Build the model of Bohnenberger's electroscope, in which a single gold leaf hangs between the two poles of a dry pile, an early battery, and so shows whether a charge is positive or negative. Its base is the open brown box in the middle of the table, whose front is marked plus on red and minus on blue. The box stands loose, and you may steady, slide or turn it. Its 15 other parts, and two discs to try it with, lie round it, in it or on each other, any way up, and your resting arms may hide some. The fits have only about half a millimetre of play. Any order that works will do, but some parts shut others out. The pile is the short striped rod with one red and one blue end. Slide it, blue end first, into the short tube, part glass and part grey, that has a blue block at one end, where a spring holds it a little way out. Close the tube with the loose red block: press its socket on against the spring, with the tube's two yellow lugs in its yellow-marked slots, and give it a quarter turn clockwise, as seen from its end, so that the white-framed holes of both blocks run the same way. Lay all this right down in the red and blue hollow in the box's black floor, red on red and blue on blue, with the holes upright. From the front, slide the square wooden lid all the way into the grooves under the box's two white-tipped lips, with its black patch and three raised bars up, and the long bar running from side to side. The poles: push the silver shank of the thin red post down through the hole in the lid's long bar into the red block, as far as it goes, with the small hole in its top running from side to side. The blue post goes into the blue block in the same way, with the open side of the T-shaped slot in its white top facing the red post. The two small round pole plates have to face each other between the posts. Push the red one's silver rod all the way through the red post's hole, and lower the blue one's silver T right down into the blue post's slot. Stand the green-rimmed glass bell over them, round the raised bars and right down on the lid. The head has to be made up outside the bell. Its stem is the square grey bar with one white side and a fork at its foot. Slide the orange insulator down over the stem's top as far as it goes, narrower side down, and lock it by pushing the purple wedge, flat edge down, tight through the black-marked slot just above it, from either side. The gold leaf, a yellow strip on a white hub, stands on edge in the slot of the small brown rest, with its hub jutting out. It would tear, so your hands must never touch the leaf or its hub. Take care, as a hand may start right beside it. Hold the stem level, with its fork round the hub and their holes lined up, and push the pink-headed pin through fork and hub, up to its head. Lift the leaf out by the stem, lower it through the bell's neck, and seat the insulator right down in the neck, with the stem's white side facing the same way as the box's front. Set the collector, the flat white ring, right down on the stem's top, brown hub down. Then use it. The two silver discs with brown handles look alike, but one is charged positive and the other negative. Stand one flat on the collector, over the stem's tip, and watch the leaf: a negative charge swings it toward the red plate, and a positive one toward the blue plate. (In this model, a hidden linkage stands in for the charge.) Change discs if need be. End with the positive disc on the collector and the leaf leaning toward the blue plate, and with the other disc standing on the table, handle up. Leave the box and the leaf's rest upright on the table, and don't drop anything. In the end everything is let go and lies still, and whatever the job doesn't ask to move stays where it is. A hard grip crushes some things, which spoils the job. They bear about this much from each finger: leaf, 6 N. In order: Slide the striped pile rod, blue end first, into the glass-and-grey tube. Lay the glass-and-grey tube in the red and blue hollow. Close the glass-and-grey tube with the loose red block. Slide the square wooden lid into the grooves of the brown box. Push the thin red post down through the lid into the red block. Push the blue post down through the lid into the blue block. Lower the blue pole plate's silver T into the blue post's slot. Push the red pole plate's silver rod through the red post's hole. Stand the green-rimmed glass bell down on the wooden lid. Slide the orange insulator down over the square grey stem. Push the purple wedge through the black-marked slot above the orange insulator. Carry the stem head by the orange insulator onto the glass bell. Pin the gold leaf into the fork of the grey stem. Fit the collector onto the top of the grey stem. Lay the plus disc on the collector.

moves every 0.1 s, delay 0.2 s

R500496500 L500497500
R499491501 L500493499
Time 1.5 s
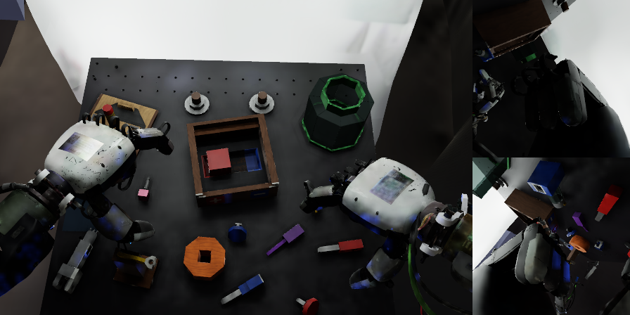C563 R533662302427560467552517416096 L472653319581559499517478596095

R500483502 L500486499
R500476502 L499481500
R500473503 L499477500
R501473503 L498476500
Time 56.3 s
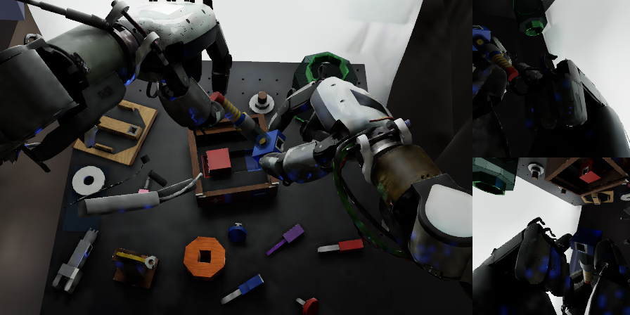C563 R510631322405525519479493403032 L495615328574565486511510599013

R502501501 L494493503
R504502501 L496495503
R504503501 L496496504
R504503501 L496496504
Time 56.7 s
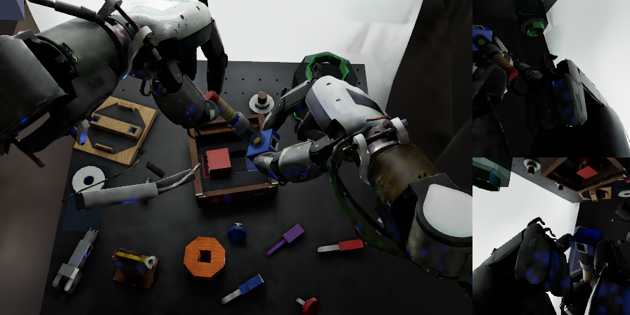C563 R508630322404523518480493402032 L494614327574566484511511599013

R504503501 L496496504
R504503502 L497496504
R504502501 L497497503
R503502501 L497498502
R503502501 L498498502
R502501501 L499498501
R502500501
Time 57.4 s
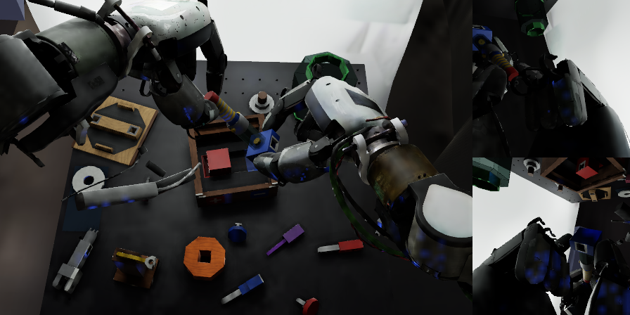C563 R508630322404523518480493402032 L494614327574566484511512599013

R502500501
R502501501
R502501501
hold
L502501500
L504503498
L505504498
L505505498
L505505498
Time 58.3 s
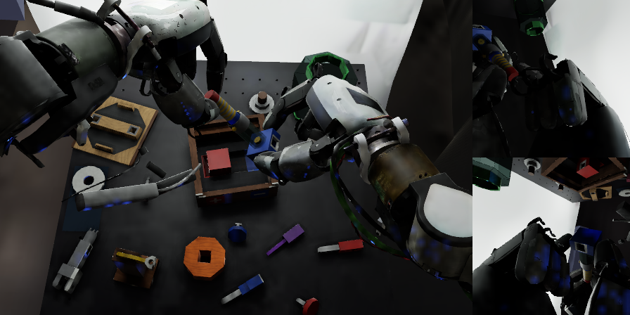C563 R508630322404523518480493402032 L494614327574565485510511599013

L504505498
R498499500 L504504498
R498499500 L503503498
R498499500 L503503498
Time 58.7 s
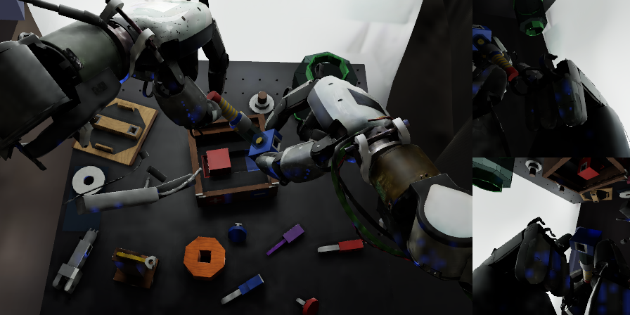C563 R509630322405524518479493402032 L494614327575565486510510599013

L503503498
L502503498
L502502499
L502502499
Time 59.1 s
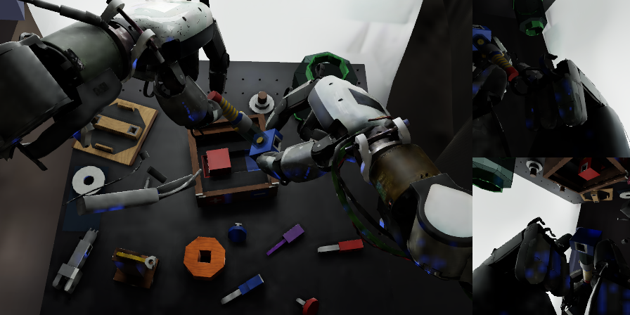C563 R509631322405524518479493402032 L495614327575565486510510599013

L501501499
hold
hold
L501501499
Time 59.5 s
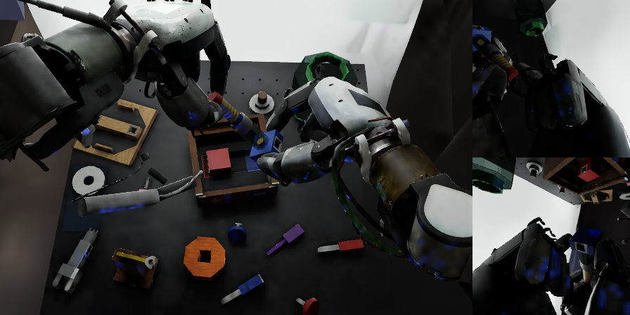C563 R509631322405525518479493402032 L495615327574566486510510599013

L502502499
L502502499
L502502499
L501501499
L501501499
L501501499
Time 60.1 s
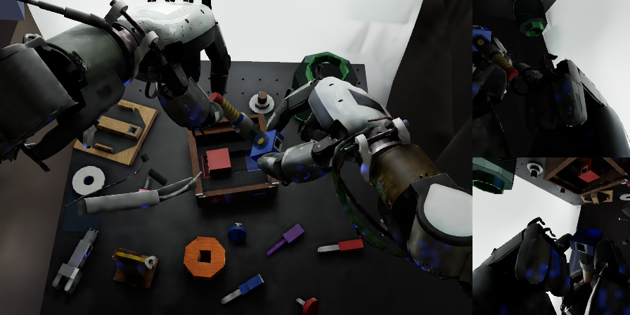C563 R510631322405525518479493402032 L495615327574566486510510599013

L501501499
L501501499
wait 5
L497497501
L494494502
L492492503
L492491503
R502501501 L493492504
R503502501 L494494504
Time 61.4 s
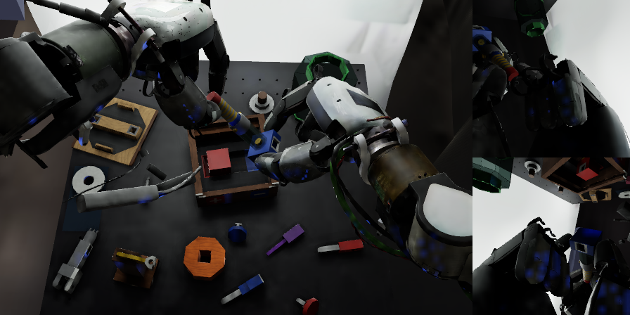C563 R508631322404524518480493402032 L494614327574566484511511599013

R504502501 L495495504
R504502501 L495495504
R503502501 L496495504
R503502501 L496495504
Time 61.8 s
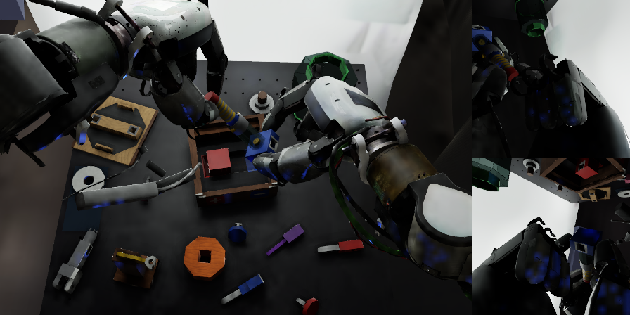C563 R508630322404523517481493402032 L494614327573566484512512599013

R502501500 L497496503
L497497503
R502501501 L497498502
R502501501 L498499502
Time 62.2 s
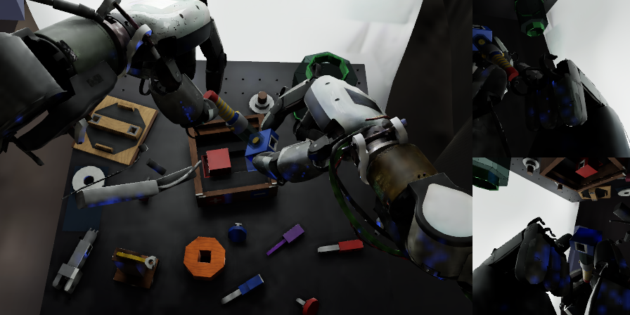C563 R508630322404523517480493402032 L494613327574566484511512599013

hold
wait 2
L500500500502501500491
L501502499504504499491
R498499499 L502504497503506499491
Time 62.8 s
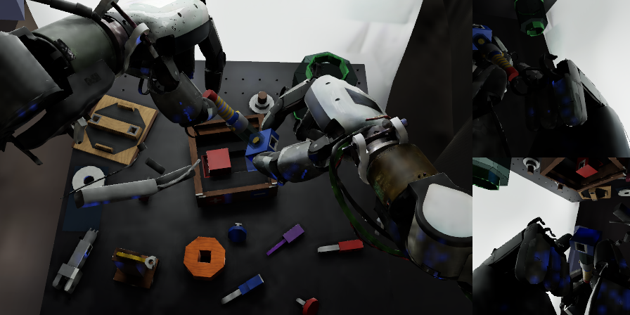C563 R508630322405524518480493402032 L493613328574565484511511599013

R497499499 L503506495503506500491
R497499499 L503506496503505499491
R498499499 L503506496503506499491
L502506496501504500491
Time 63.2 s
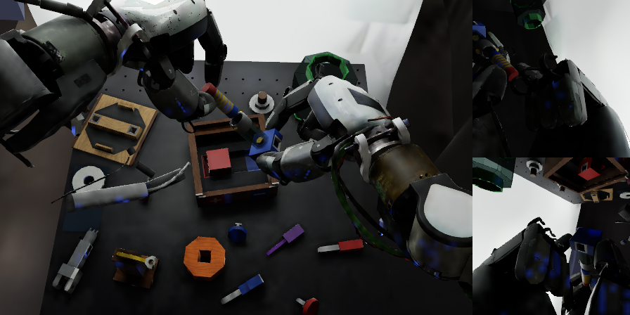C563 R509630322405524518479493402032 L493612328575565485517504599013

L501505496
L502505496
L502504496
L502504496
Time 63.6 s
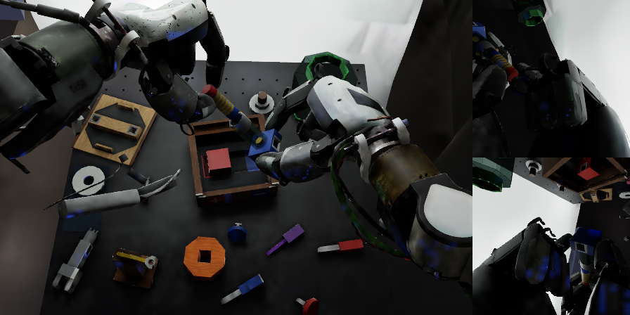C563 R509630322405524518480493402032 L493612328575565484520501598013

L502503497
L502503498
L501502499
hold
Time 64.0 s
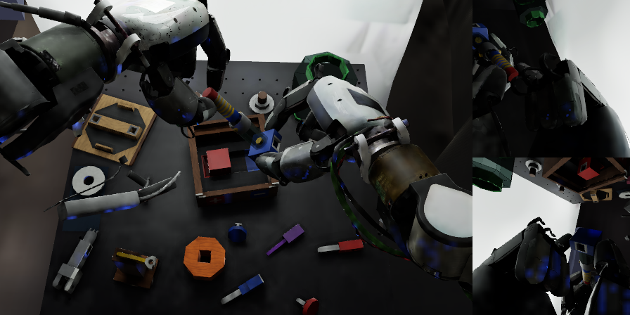C563 R509630322405524518480493402032 L493613328574565483521501598013

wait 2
L501500500502503499491
L502500499504505499491
L503501500503504499491
L503502499
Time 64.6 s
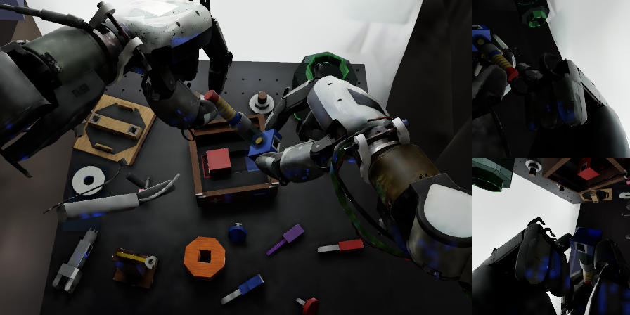C563 R509630322405524518480493402032 L494614327574565482524500597013

L504502499
L504503499
L504503499501501499491
L504503499
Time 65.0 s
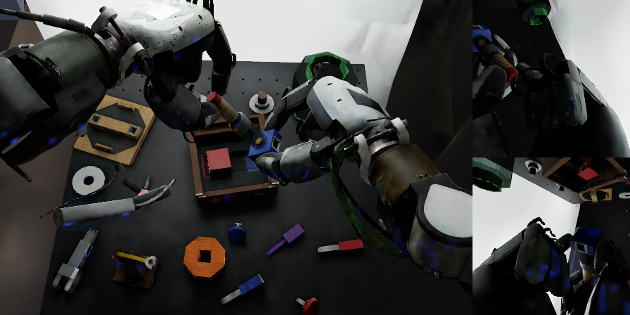C563 R509630322405524518480493402032 L495614327574565482525498597013

L503502499
L502501499
hold
hold
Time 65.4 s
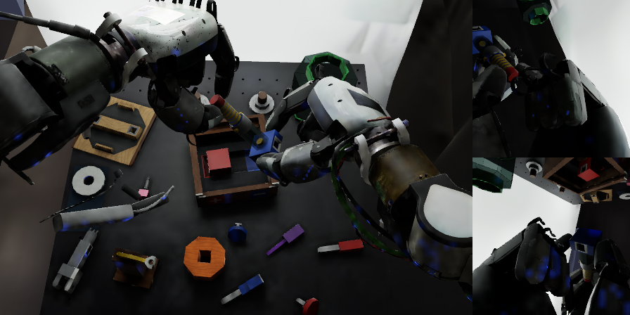C563 R509631322405525518480493402032 L495615327574565482526497597013

hold
hold
L503502499
L504504499
L505506498
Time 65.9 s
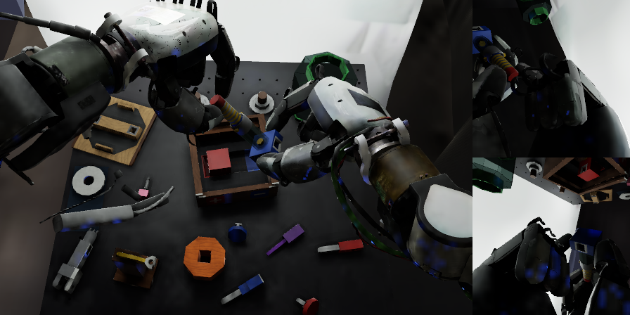C563 R509631322405525518479493402032 L495615327574565482526497597013

L506507497
R498499499 L507508497
R497498499 L507508496
R496497499 L506507496
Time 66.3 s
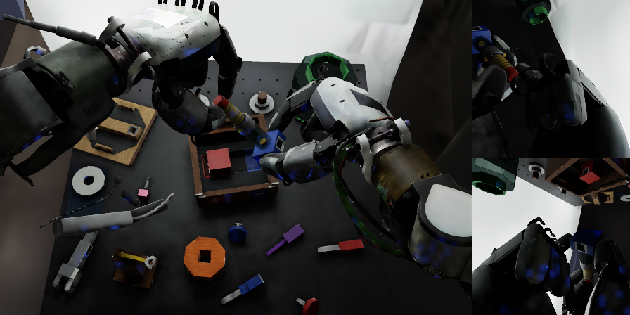C563 R510632322405526519478493403032 L496616327575564483525496597013

R495497498 L505505495
R495497498 L505505495
R495497498 L505505495
R496497499 L505505495
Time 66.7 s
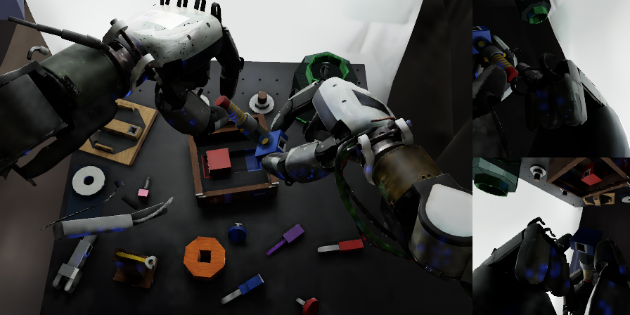C563 R511632323405526520478493403032 L497617328575564484525496597013

R496498499 L505505495
R496498499 L500500500500500500491
R496498499
R497498498
R497500498 L501503499
R498500498 L501503499
R498500498 L501503498
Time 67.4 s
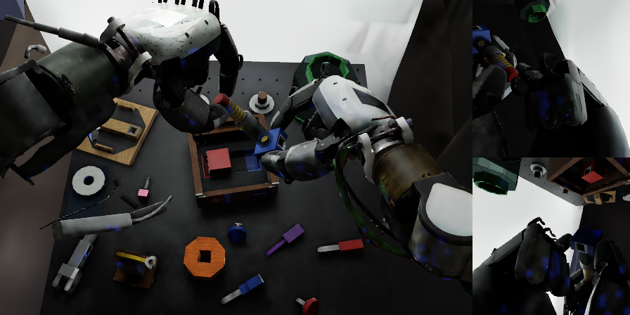C563 R511631323405525520478493403032 L497616328576563484524495597013

R498501498 L501503499497499501491
R498501498 L501502500495498502491
L502503500494497502491
R503503500 L503501501495497502491
R508506502500502497490 L502501502498498501491
R508506502500502497490 L504502501
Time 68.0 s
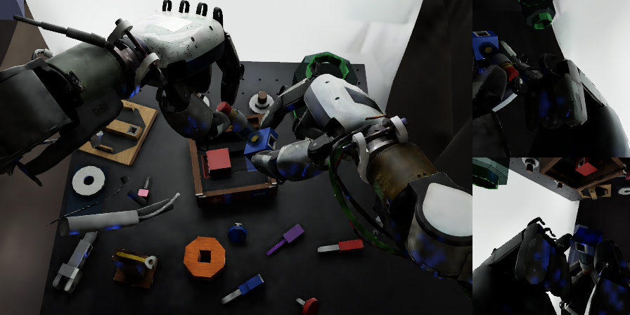C563 R508629322404523517481493402032 L497618326575564481522504598013

R507505502 L503501501
R505503502 L501500501
R504502502
R503501502
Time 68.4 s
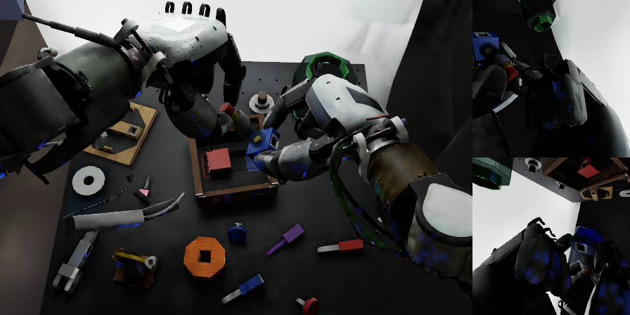C563 R508630322405524518480494402032 L498619326575564481521504598013

R503501502 L501499501
R503501502
R503501502
R502500501
R502500501
R502500501
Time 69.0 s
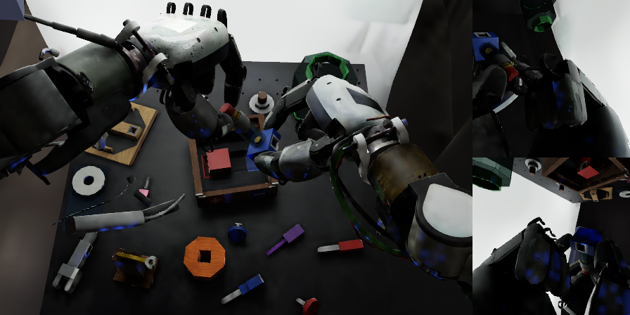C563 R509630322405524518480493402032 L498619326574564481521504598013

hold
L500499501500500500514
hold
L499499501500500500496
L499500500500500501492
L498501500
hold
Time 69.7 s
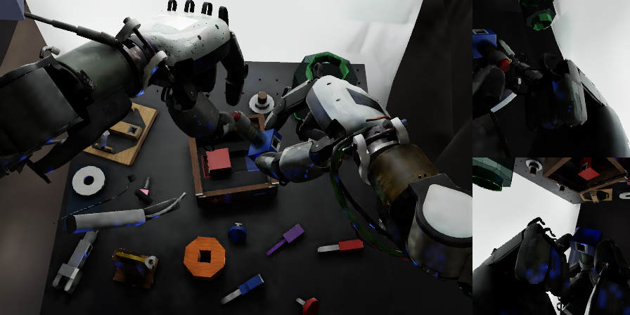C563 R509630322405525518480494402032 L499618327575564482521503598014

hold
hold
hold
L500501500500500500506
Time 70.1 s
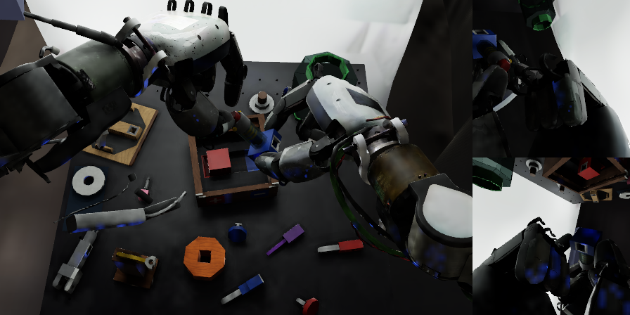C563 R509630322405525518480494402032 L498618327574564481521503598011

L500500500500500500506
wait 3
L500500500500500500510
L499500500500500500510
L499499500500500500516
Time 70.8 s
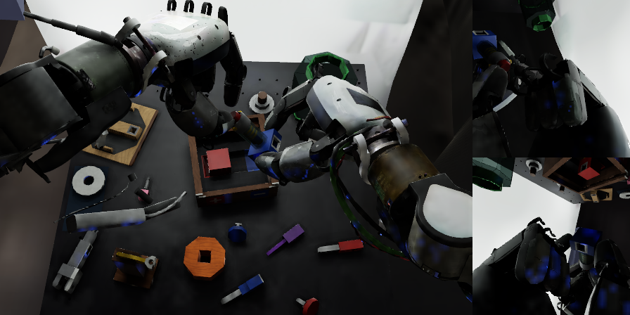C563 R509630322405525518480494402032 L498618327574564481521503598012

L498499500500500500514
L498499501500500500511
L499499501500500500507
L500499501500500499505
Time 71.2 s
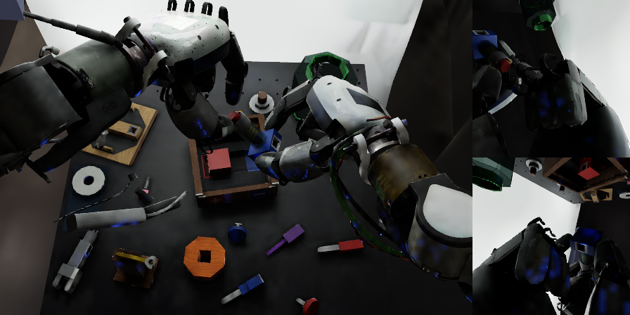C563 R509630322405525518480494402032 L498618327574564481522504598022

L500499500500500499505
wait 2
R500499500500499498490 L500497500
R500498499501499495490 L500494500
R499495498502498490490 L500486500
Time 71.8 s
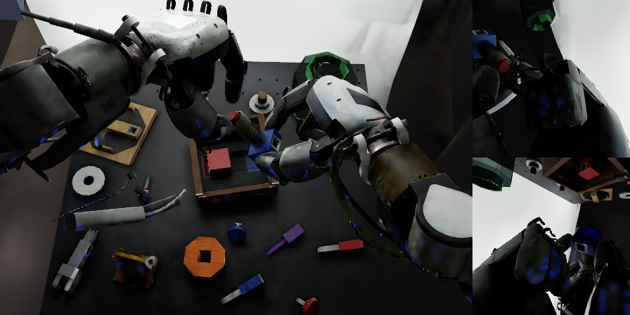C563 R509631322405525518480494402032 L498618327574564481522504598024

R499492498503496485490 L500481500
R495490496503494485490 L493485502500498501518
R493489495502493485490 L486492503499495501518
R494491495501494486490 L477507503498492503515
